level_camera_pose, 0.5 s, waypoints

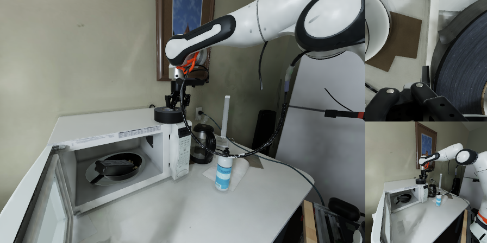R -16 173 697, 2 100 -1, -79 1 -62, 60. Camera 499, 1 29 96, 100 -4 0
R496543424502600499421501438060

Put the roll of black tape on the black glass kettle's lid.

R497544425500600500423500437003
